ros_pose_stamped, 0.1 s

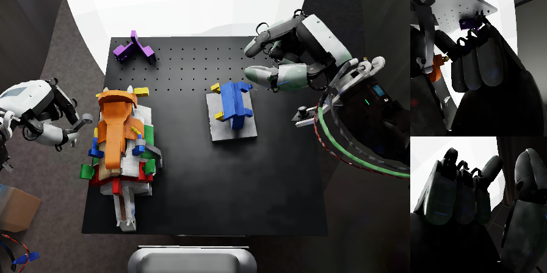R 472 -55 242, -3 99 16, -100 -2 -7, 19, tips 40 94 67, 43 53 75, 23 76 1, 39 72 -12, 53 71 -25. L 420 286 88, 5 -82 -57, 99 9 -4, 11, tips 33 -91 73, 36 -58 79, 15 -76 10, 30 -76 -4, 44 -76 -15. Camera 144 0 700, 39 3 -92, 2 -100 -3
right_pose: {position: {x: 0.4721, y: -0.0555, z: 0.2418}, orientation: {x: -0.480, y: 0.435, z: 0.529, w: 0.549}}
right_gripper: {position: 0.0187}
right_thumb: {thumb_x: 0.0403, thumb_y: 0.0936, thumb_z: 0.0674}
right_index: {index_x: 0.0433, index_y: 0.0526, index_z: 0.0748}
right_middle: {middle_x: 0.0231, middle_y: 0.0758, middle_z: 0.0005}
right_ring: {ring_x: 0.0388, ring_y: 0.0723, ring_z: -0.0118}
right_little: {little_x: 0.0532, little_y: 0.0711, little_z: -0.0249}
left_pose: {position: {x: 0.4202, y: 0.2858, z: 0.0883}, orientation: {x: 0.590, y: 0.661, z: -0.327, w: 0.330}}
left_gripper: {position: 0.0106}
left_thumb: {thumb_x: 0.0335, thumb_y: -0.0908, thumb_z: 0.0735}
left_index: {index_x: 0.0358, index_y: -0.0578, index_z: 0.0793}
left_middle: {middle_x: 0.0148, middle_y: -0.0764, middle_z: 0.0099}
left_ring: {ring_x: 0.0305, ring_y: -0.0763, ring_z: -0.0038}
left_little: {little_x: 0.0439, little_y: -0.0764, little_z: -0.0148}

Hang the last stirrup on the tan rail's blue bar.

right_pose: {position: {x: 0.4720, y: -0.0554, z: 0.2417}, orientation: {x: -0.480, y: 0.435, z: 0.529, w: 0.549}}
right_gripper: {position: 0.0250}
right_thumb: {thumb_x: 0.0403, thumb_y: 0.0931, thumb_z: 0.0673}
right_index: {index_x: 0.0433, index_y: 0.0528, index_z: 0.0747}
left_pose: {position: {x: 0.4161, y: 0.2745, z: 0.0801}, orientation: {x: 0.588, y: 0.659, z: -0.334, w: 0.328}}
left_gripper: {position: 0.0000}
left_thumb: {thumb_x: 0.0335, thumb_y: -0.0909, thumb_z: 0.0735}
left_index: {index_x: 0.0358, index_y: -0.0577, index_z: 0.0794}
